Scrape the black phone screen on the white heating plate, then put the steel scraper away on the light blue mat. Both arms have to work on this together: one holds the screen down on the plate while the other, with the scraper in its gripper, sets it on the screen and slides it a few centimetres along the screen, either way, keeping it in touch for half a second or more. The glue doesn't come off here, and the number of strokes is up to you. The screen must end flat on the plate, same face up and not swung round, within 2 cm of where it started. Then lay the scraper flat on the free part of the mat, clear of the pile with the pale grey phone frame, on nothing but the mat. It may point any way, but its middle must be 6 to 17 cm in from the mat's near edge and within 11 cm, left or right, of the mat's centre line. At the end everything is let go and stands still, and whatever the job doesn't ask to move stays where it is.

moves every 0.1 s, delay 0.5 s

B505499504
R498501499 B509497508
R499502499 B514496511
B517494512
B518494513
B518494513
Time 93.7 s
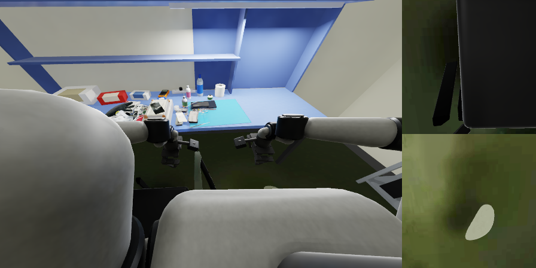C545 R562614324501600504499496600090e617528269 L470616321499600503502503400089e417529266

B518494513
B518494513
B518494513
B518493513
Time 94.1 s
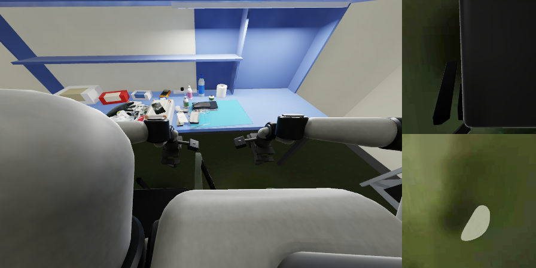C545 R560613323501600504499496600090e615528268 L468615320499600503502503400089e415528265

B518493513
B518493513
B518494513
B518494513
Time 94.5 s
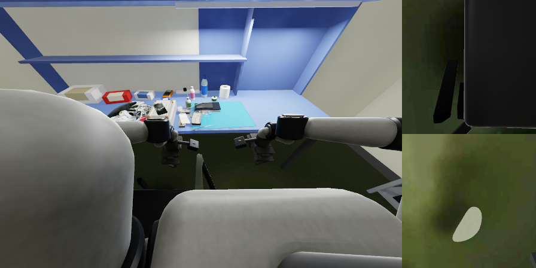C545 R563612326501600504499496600090e618526271 L471614323499600503502503400089e418527268

B518494513
B518494513
B518494513
B518494513
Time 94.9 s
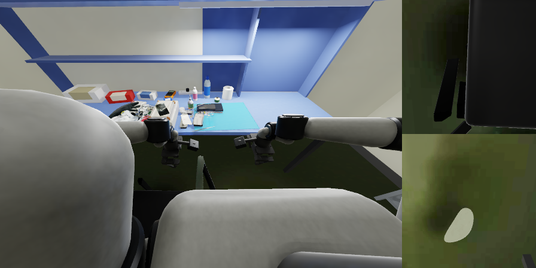C546 R563612326501600504499496600090e618527271 L471614323499600503502503400089e418527267

B518493513
B518493513
B518493513
B519494513
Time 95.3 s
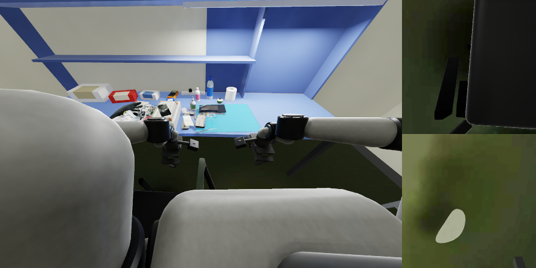C545 R560611326501600504500496600090e614525271 L468612324499600503501503400089e415526269

B518494513
B518494513
B518494513
B518493513
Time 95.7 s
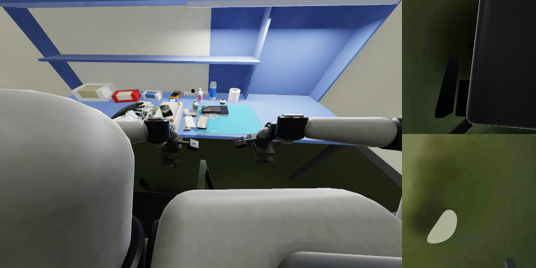C546 R561613325501600504501496600090e615528269 L469615324499600503500503400089e415529269

B518493513
B518493513
B518494513
B518494513
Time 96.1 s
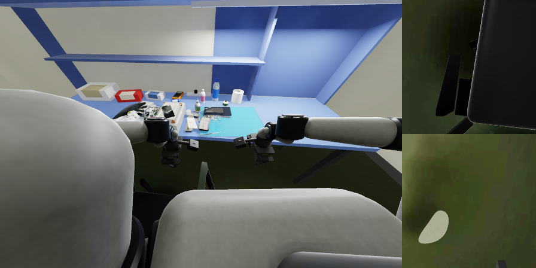C545 R562609326501600504499496600090e617524271 L470611323499600503502503400089e417524268

B518494513
B518494513
B518493513
B518493513
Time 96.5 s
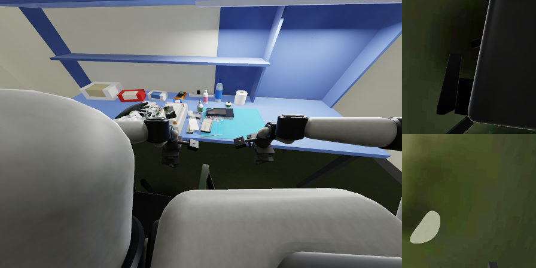C545 R560615326501600504500496600090e614530270 L468617324499600503501503400089e414531269

B518493513
B518493513
B518494513
B518494513
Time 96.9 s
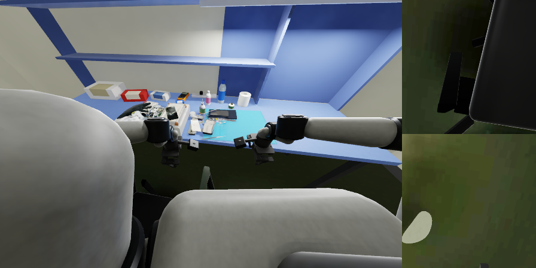C545 R560612327501600504500496600090e614526271 L468613324499600503501503400089e415527269

B518494513
B518494513
B518493513
B518493512
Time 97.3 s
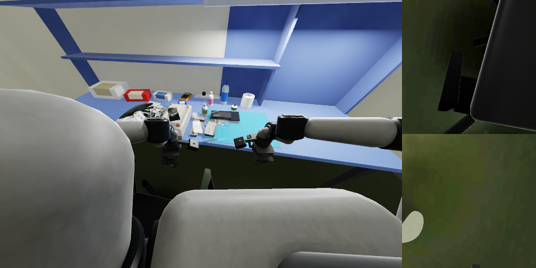C545 R562612327501600504499496600090e617527271 L470614324499600503501503400089e417528269

B518493512
B518493513
B518494513
B518494513
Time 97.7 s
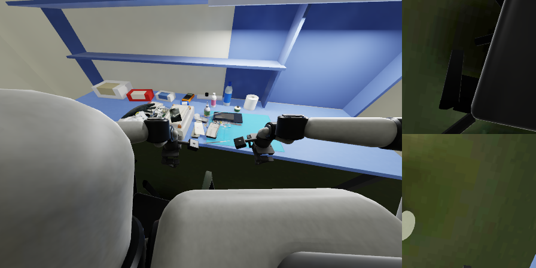C546 R562612324501600504501496600090e616526268 L470613322499600503500503400089e416527268

B518494513
B518494513
B518494513
B518494513
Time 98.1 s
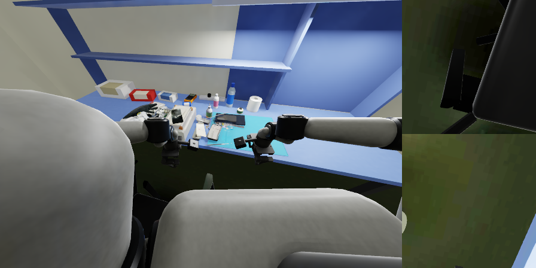C545 R561613327501600504500496600090e615527271 L469614325499600503501503400089e416528270

B518494513
B518494513
B518494513
B518494513
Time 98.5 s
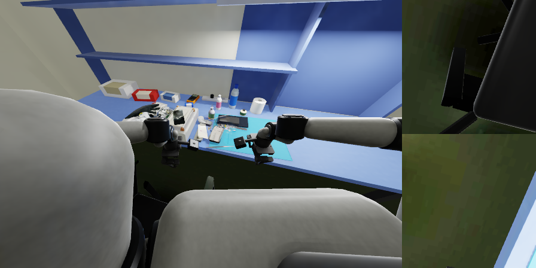C545 R562606326501600504500496600090e616521270 L470608324499600503501503400089e416521269

B518494513
B518494513
B518495513
B518495513
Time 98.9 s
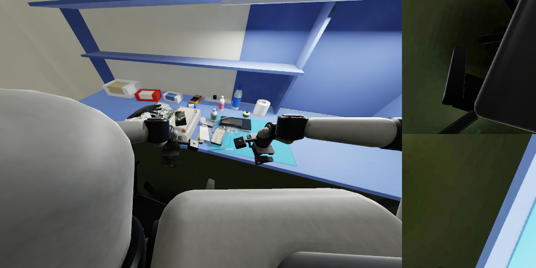C545 R561612325501600504499496600090e615526270 L469613323499600503501503400089e415527268

B518495513
B518495513
B519495513
B519495513
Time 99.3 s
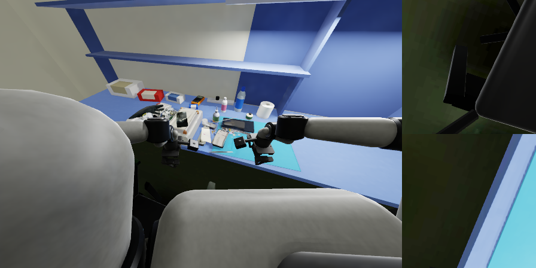C545 R559614324501600504500496600090e613528268 L467616322499600503501503400089e413529267

B519495513
B519495513
B518495513
B513496509
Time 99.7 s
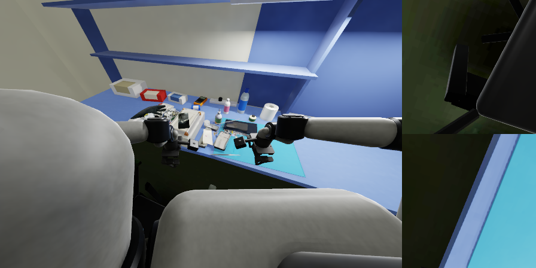C545 R560615328501600504499496600090e614529273 L468616325499600503502503400089e415530269

B509498505
hold
hold
hold
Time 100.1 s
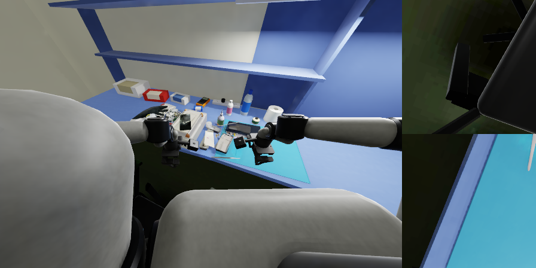C546 R561612321501600504500496600090e615527265 L469614320499600503501503400089e415527265

hold
hold
R492508505500501500460 L497490510501499495460
R485516511499502500460 L494479520502497490460
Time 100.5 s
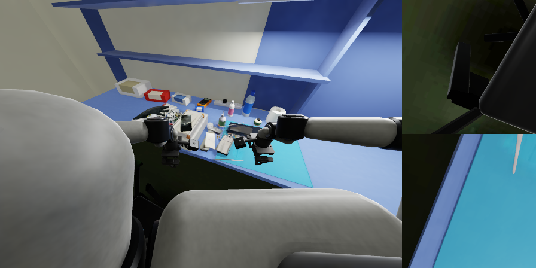C546 R560613324501600504500496600090e614527269 L468615322499600503501503400089e414528267

R480521514499502501460 L487473527504495490460
R487513509500501501474 L489487515502497495460
R487513509500501500490e490509517 L489489515501497494461e502486493
R486517513e486513521 L491482521501497490476e502484493
R481520514499502500500 L487472532505496490500
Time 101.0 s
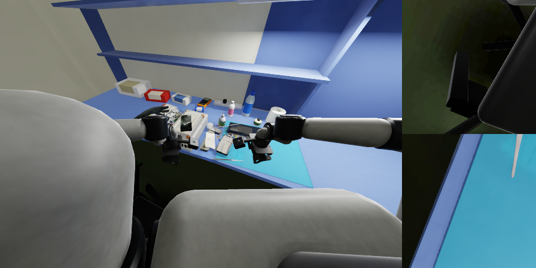C546 R559614325501600503500497600074e614528270 L469614322503600502501501400075e414528266

R485510509 L489482522504497495500
R488514508499501501500 L489489518501496493500
R487519511499502500500 L490486523501496489500
R483523513 L485481532503496489500
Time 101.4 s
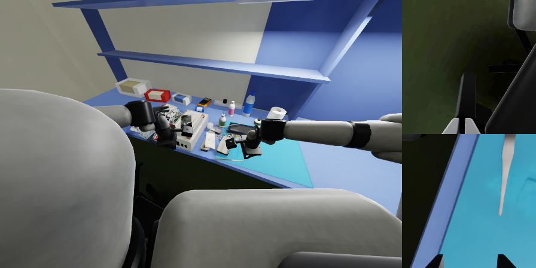C546 R552622329501600502503498600027e609537279 L466605330518598504505503400002e413522262

R483525509499501501500 L486484529502496489500
R488527508 L488488529501496488500
R493529506 L489489529501496488500
R495520503 L490489530502497488500
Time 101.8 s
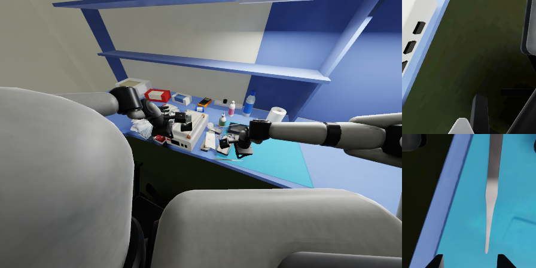C546 R546628333500600501505499600027e605543285 L463596340530595510510507401000e413519260

R496511502 L490489530502497488500
R498506503 L490491528501497489500
R500504503 L495496517500498493500
R499503502 L497497513500499494500
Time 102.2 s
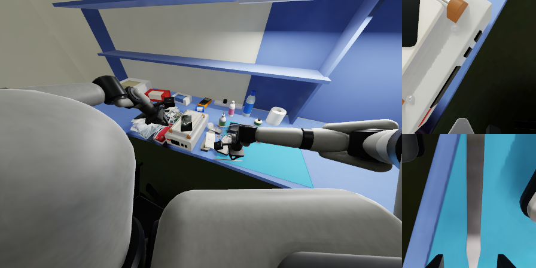C546 R542638337500600500507500600027e599552290 L457589353544588516518509402000e412520262

R499503502 L496496514501499494500
R500503503 L494495516501498494500
R500503502 L496497511500499495500
R500502503 L497498509500499496500
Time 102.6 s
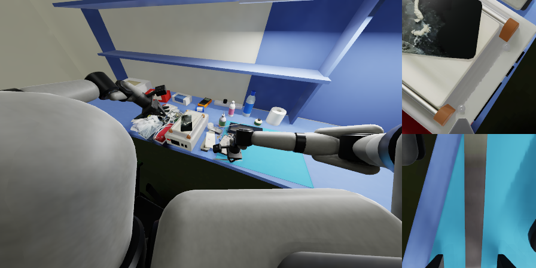C546 R541643337500600499507501600027e598555290 L453584364556580522523510403000e413524266

R500502503 L497498508500499497500
R500502503 L497498506500500497500
R500503502 L498499505500500497500
R500503502 L498500505
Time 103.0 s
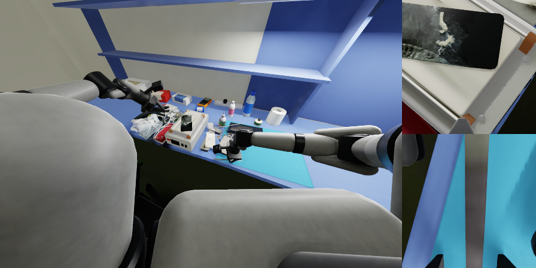C546 R540644337500600499507501600027e597556290 L452582370561575524526509404000e413527269

R500503502 L498499505500499498500
R501504502 L498499506501499498500
R501504502 L497500504
R501503502 L498501501
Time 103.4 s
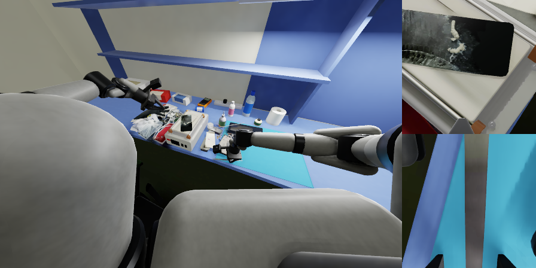C546 R540644337499600499507501600027e597556290 L451580373564573525527509404000e414529271

R501503502
R501503502
R501503502
R501504502
